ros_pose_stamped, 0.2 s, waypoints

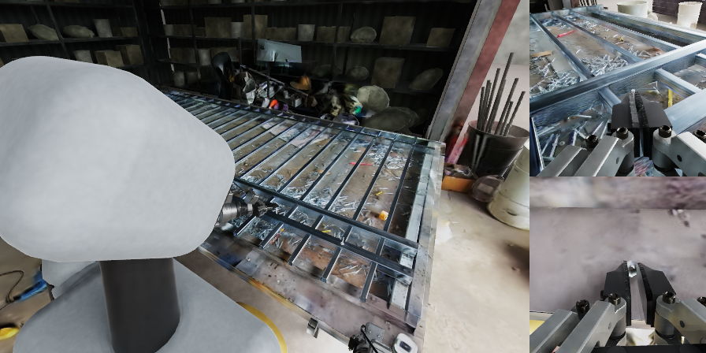R 428 -243 12, 77 7 -63, 9 -100 0, 11. L 643 215 152, 84 -48 -25, -50 -87 1, 2. Camera -50 -197 807, 70 47 -54, 56 -83 0
right_pose: {position: {x: 0.4281, y: -0.2431, z: 0.0122}, orientation: {x: -0.903, y: -0.039, z: -0.428, w: 0.021}}
right_gripper: {position: 0.0109}
left_pose: {position: {x: 0.6431, y: 0.2150, z: 0.1518}, orientation: {x: 0.763, y: -0.201, z: 0.593, w: 0.161}}
left_gripper: {position: 0.0017}

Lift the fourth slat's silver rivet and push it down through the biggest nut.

right_pose: {position: {x: 0.4281, y: -0.2431, z: 0.0122}, orientation: {x: -0.902, y: -0.044, z: -0.430, w: 0.022}}
right_gripper: {position: 0.0034}
left_pose: {position: {x: 0.6329, y: 0.2402, z: 0.1559}, orientation: {x: 0.762, y: -0.203, z: 0.593, w: 0.163}}
left_gripper: {position: 0.0000}
